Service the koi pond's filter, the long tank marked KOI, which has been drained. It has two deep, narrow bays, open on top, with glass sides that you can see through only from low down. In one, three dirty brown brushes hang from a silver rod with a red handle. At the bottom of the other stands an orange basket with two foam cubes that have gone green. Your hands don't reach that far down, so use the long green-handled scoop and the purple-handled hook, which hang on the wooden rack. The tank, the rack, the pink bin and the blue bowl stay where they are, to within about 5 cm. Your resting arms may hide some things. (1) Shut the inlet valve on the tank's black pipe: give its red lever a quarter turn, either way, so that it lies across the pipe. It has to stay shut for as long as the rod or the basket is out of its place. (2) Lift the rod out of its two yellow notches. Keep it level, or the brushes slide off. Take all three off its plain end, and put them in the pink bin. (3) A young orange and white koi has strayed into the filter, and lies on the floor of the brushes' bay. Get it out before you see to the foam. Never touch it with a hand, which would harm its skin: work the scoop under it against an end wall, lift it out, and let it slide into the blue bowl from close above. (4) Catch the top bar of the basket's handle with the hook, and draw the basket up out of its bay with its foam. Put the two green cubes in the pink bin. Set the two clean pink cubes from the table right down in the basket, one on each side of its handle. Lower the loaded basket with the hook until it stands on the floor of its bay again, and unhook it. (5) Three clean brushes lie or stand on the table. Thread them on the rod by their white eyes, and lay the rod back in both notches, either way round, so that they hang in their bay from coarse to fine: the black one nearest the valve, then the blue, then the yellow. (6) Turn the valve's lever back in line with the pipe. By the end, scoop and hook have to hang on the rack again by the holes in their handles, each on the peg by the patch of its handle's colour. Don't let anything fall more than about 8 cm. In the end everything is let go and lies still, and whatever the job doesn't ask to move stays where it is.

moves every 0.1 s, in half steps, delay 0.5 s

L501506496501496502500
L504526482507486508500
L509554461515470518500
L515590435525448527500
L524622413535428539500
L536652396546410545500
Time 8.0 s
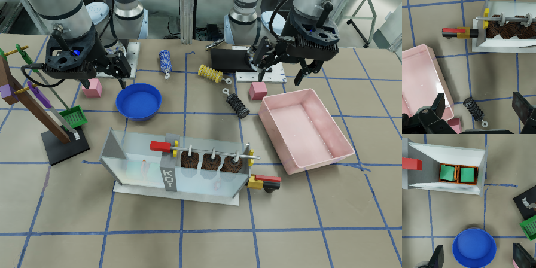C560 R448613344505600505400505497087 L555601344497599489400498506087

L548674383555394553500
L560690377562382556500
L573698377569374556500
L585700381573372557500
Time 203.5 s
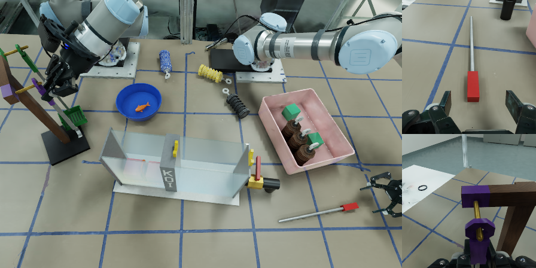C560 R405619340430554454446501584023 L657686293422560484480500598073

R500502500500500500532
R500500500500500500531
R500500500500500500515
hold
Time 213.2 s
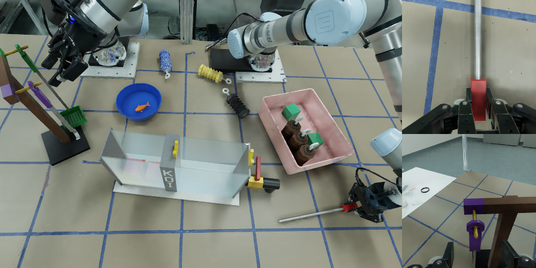C560 R413605345430555455446500584065 L647696290487599497481500598020

L502472499
L502482499
L500490500
L500494500
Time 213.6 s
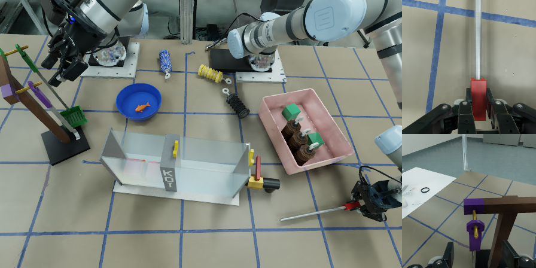C560 R413605345430555455446500584065 L647690290487599498481500598020

hold
hold
hold
hold
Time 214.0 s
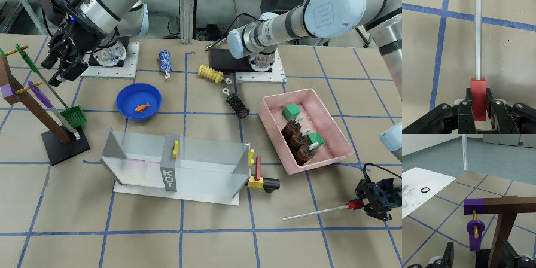C560 R413605345430555455446500584065 L647687290487599498481500598020

hold
L492492496497500499490
L471466491494502494490
L436424482486504484490
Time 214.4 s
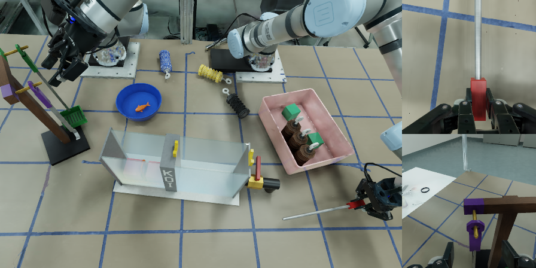C560 R413605345430555455446500584065 L647687290487599498481500598020

L392372477476506474490
L348320477465506466490
L369346483468506471490
L335312495459506468490
L302280515449506465490
L335318518457504473490
L301282543445504471490
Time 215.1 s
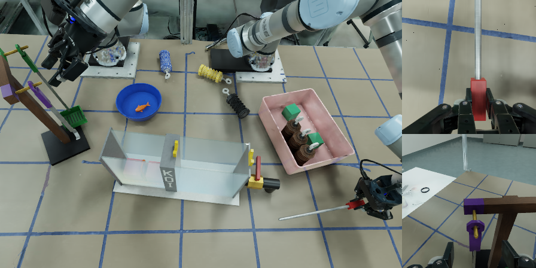C560 R413605345430555455446500584065 L639677288495599491483508598020

L351338540457502479490
L318302568446502479490
L362348559457502486490
L328312597444502486490
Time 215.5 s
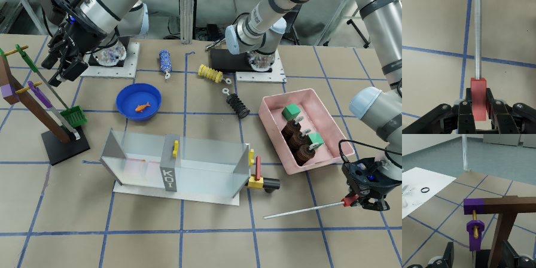C560 R413605345430555455446500584065 L618653287508596474488527596020

L369356580456502490490
L341324620442502493490
L380366598454502497490
L358340639442504499490
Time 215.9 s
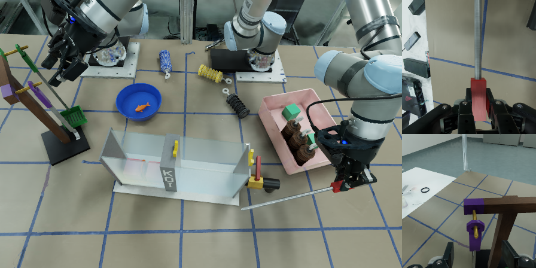C560 R413605345430555455446500584065 L598631293517588455493547588020

L352326675434504504490
L380360648444504505490
L383356675440504511490
L398368685441504514490
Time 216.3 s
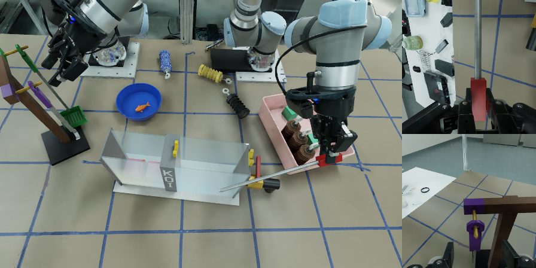C560 R413605345430555455446500584065 L581611304520575437496564576020

L410378691442504516490
L427396676447504517490
L447424639459504515490
L467452594472502512490
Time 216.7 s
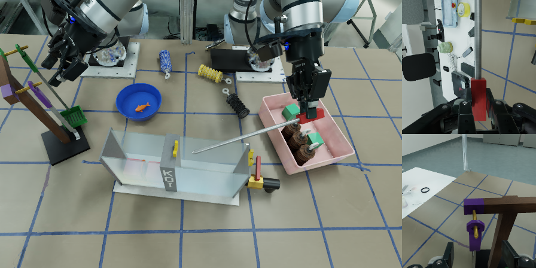C560 R413605345430555455446500584065 L565593322518558421496581559020

L483474555484502508490
L491488529493500505490
L496496512
L498498505
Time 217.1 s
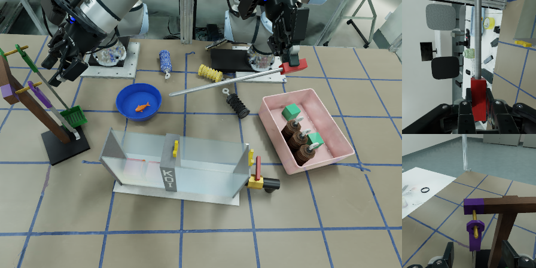C560 R413605345430555455446500584065 L554578343514539409491592538020

hold
hold
hold
hold
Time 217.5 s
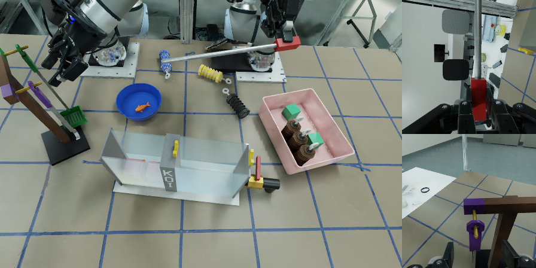C560 R413605345430555455446500584065 L552575350512533407489594532020

R497498499499502498500
R492494494499508490500
R482488491497518480500
R469480490496530470500
R458470496495542457500
R451460505495554449500
R445450519493564443500
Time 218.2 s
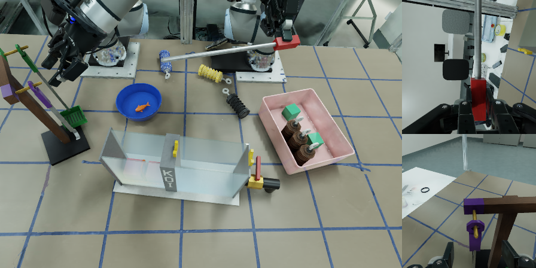C560 R413605345430555455446500584065 L552575350512534407488594532020

R444440534492574441500
R448434550493578443500
R454432563493580445500
R463434570495576451500
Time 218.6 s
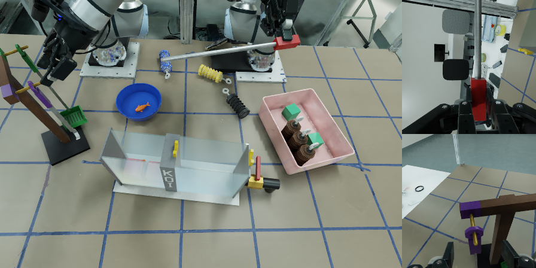C560 R409603344433564463458508590065 L552575350512534407488594532020

R473440569496566459500
R481454555498552471500
R491468539500534481500
R495480523500520489500
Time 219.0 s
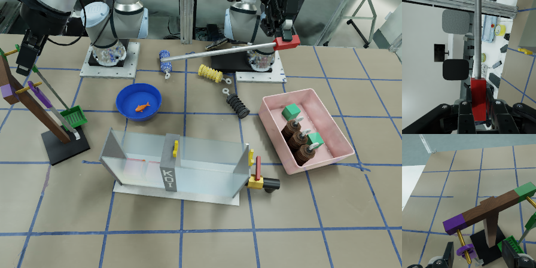C560 R403596348441579480490517598065 L552575350512534407488594532020

R498490511500510494500
R498494507
R499496503
hold
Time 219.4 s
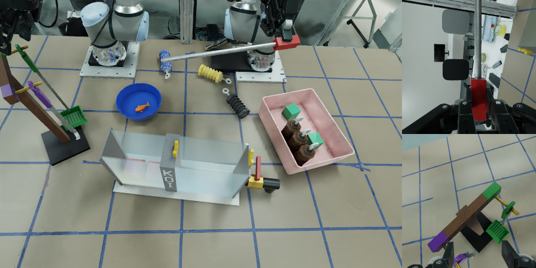C560 R400590356451587493518518597065 L552575350512534407488594532020

hold
hold
R506504498
R525520487499502498500
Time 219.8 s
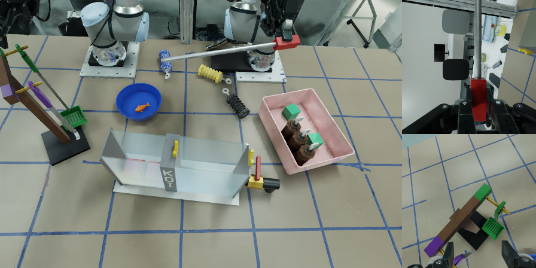C560 R399589357453588495523517596065 L552575350512534407488594532020

R556542474
R596574460500504494500
R640606451499506492500
R680636451501508491500
R719662461501512491500
R680632475502510493500
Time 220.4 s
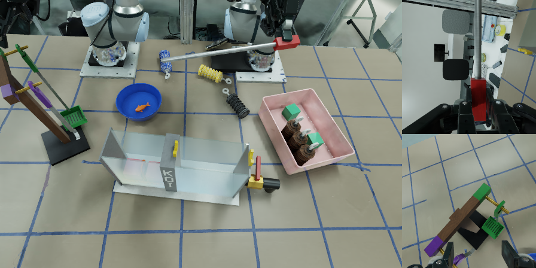C560 R401589356454588495523517596065 L552575350512534407488594532020

R702650490502510495500
R720666511503512497500
R679636515502508499500
R702656539503510501500
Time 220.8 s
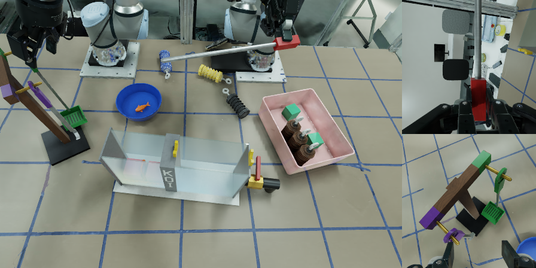C560 R418602350457590496527517595065 L552575350512534407488594532020

R716670564503512503500
R673638558503510501500
R687654580501512504500
R686660602502512506500
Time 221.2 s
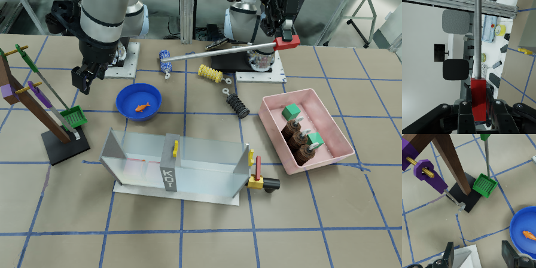C560 R442620349459591499531515594065 L552575350512534407488594532020

R647628586502510506500
R647636605501510508500
R637634613499508509500
R629632620499508509500
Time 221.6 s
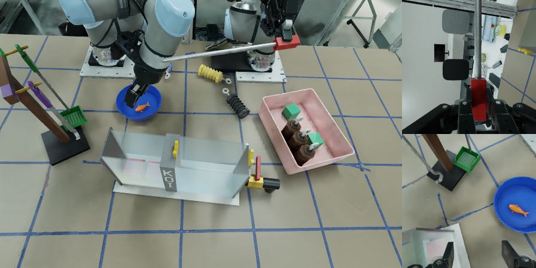C560 R465638355458591502535515592065 L552575350512534407488594532020

R612620613499508509500
R583594592498506507500
R554562564500504506500
R530538538
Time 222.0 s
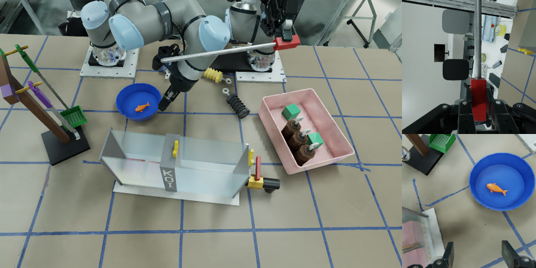C560 R484654366456590504539515591065 L552575350512534407488594532020

R516520520
R508512510
R504506505
R501504504
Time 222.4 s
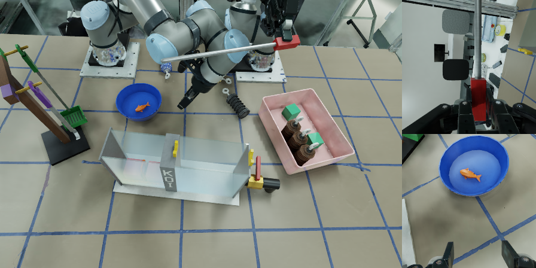C560 R497668379453588505542517589065 L552575350512534407488594532020

R501504502
hold
hold
hold
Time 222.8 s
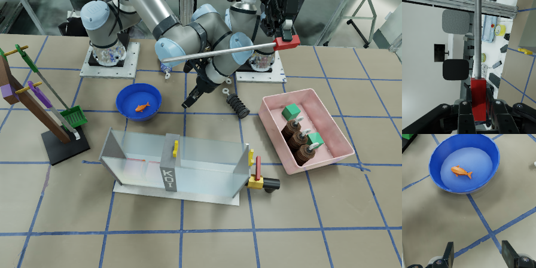C560 R499669381452588505542517589065 L552575350512534407488594532020

hold
R512506504497504497500
R544514512492514490500
R591524523489528481500
R641534539485544469500
R689540554482560460500
R724542569483570453500
R739540583487574452500
R735532589494572453500
R708524586498564458500
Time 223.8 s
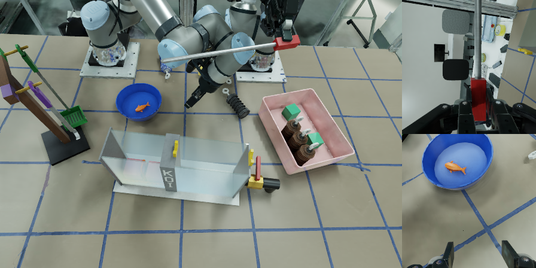C560 R505672383457590506549518585065 L552575350512534407488594532020

R663516570501550468500
R608508547503532478500
R563504529502520487500
R533500514502510493500
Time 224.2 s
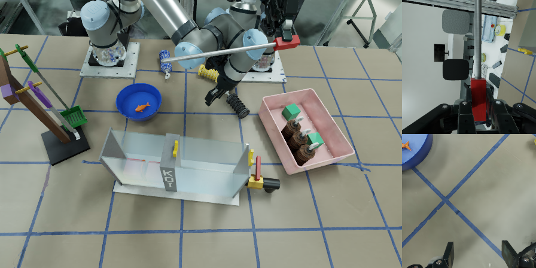C560 R532677391477597509574512567065 L552575350512534407488594532020

R515500507
R508498504
R504498501
hold
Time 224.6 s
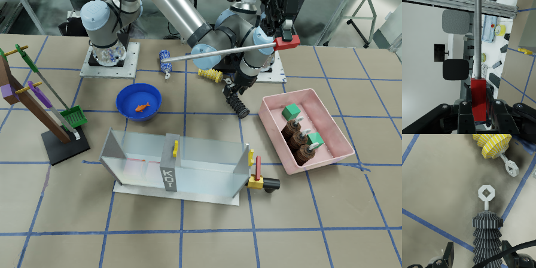C560 R550679399492599512586501551065 L552575350512534407488594532020

hold
hold
hold
R499512504502498499513
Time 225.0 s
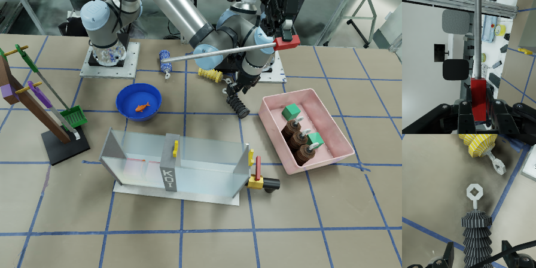C560 R552679400493599513587500549065 L552575350512534407488594532020

R498524507504498499513
R496528508504498499513
R496536508504498499513
R496540508504498499508
R496540506
R496542506
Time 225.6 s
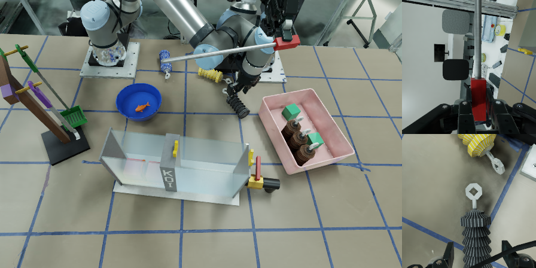C560 R552679400493599513587499549065 L552575350512534407488594532020

R496544506
R496542506
R496542506
R496542506
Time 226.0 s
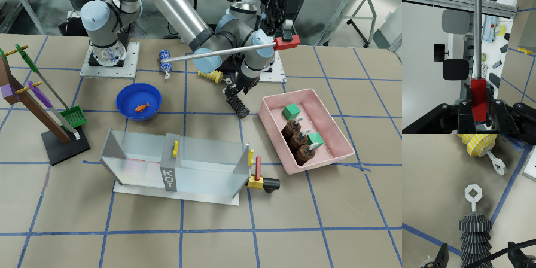C560 R552683401494599515587498550078 L552575350512534407488594532020

R496536506
R498526505500500500460
R497518503500500500460
R499510503500500500460
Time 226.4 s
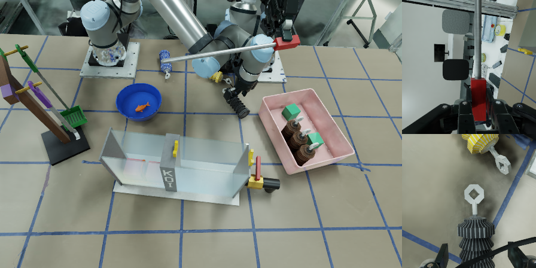C560 R551688402494599515586498550078 L552575350512534407488594532020

R499506503
R498504501501500502460
R498502501501500502460
R498502501501500502460
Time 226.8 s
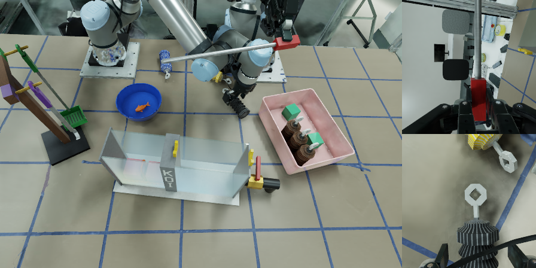C560 R551692402494599515586498550078 L552575350512534407488594532020

R498502501500500500460
R498502501500500500460
hold
hold
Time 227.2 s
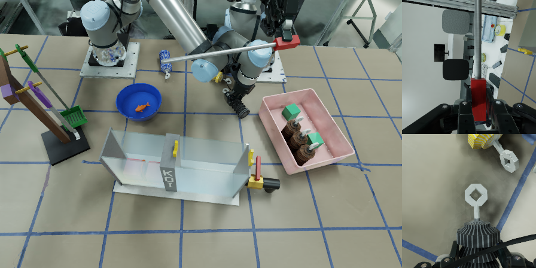C560 R551693402494599515586498550052 L552575350512534407488594532020

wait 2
R498490501
R498478501
R498460501
R500440500
R502438499
R500442500
R500456500
R500470500
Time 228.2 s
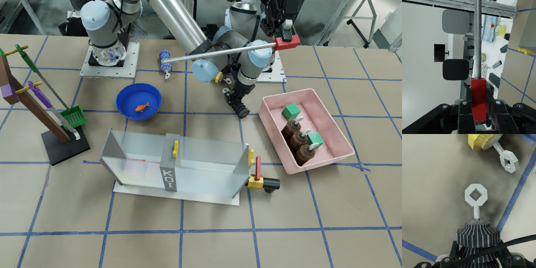C560 R551692403493599516587498550052 L552575350512534407488594532020

R500482500
R500490500
R500492500
R500494500
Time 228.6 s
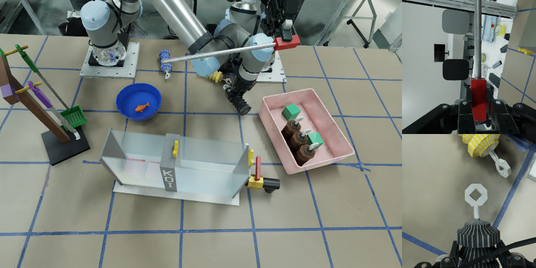C560 R551685403493599515587498550052 L552575350512534407488594532020

R502494499
R502496499
R502496499
hold
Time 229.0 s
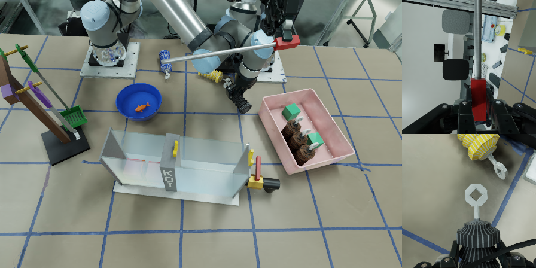C560 R551683403494599515586498550052 L552575350512534407488594532020

hold
R490494489500502500490
R463482454504508501490
R419466408510520499490
R363446358518530498490
R312428320523542494490
R337440352521536495490
R305430344523544492490
R278422347525548487490
R318436380519540489490
R293428382521544486490
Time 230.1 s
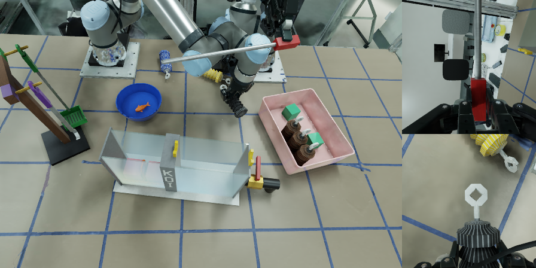C560 R540679390496598521591495542052 L552575350512534407488594532020

R287426395520546484490
R280424406519548483490
R296430421517546481490
R338444445512536485490
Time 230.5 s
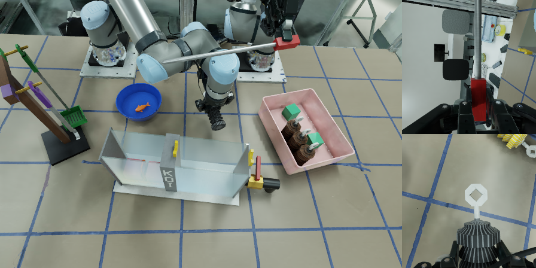C560 R517670371504595530596488524052 L552575350512534407488594532020

R391462466507526489490
R435478483504516494490
R466488493503508497490
R482494498
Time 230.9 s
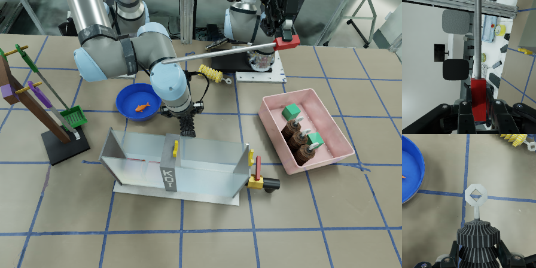C560 R492661359516592536598481505052 L552575350512534407488594532020

R491498499
R496498499
hold
hold
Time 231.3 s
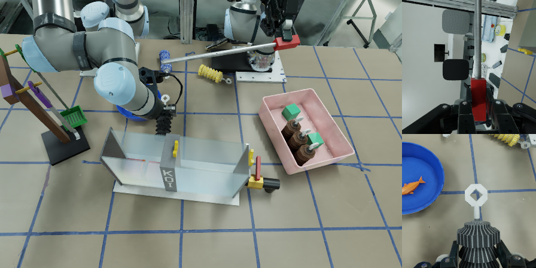C560 R479657355524590537597477494052 L552575350512534407488594532020

hold
R498500501
R499496504505500496490
R501492510511502494490
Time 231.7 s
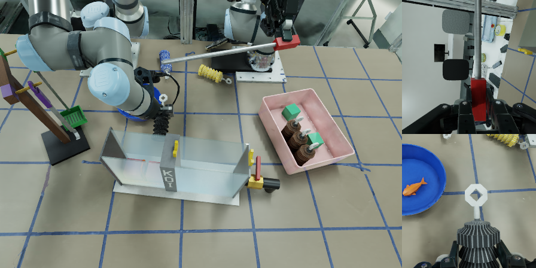C560 R478657355524590537597477493052 L552575350512534407488594532020

R502486518518502491490
R505480526528504488490
R507472532535506485490
R508460535544508480490
R511448537549510476490
R513432536555514474490
R516418533560518471490
R519404525563522469490
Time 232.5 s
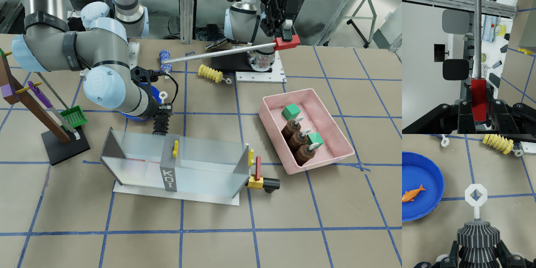C560 R479655357528585544596474490052 L552575350512534407488594532020

R520390514565528467490
R522378501566532466490
R521368486566538466490
R519362470566542466490
